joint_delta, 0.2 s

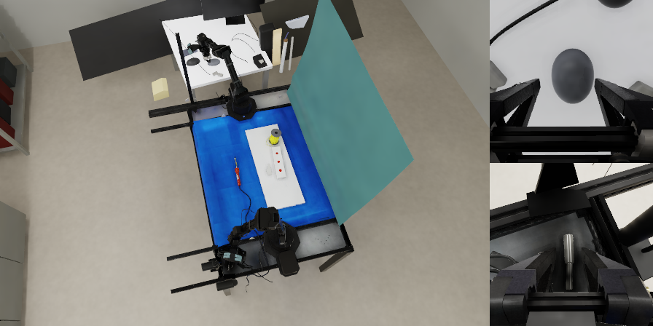R joints 75 11 53 79 44 -154, -310 -534 8, -35 -61 -71, -92 38 13, 29. L joints -162 39 -20 -7 74 -68, -139 958 34, 14 -1 -99, 1 100 -1, 61. Camera -306 -850 1864, 11 44 -89, 97 -24 0

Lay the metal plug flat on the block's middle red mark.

R501500506501498499471 L498508487496497495501
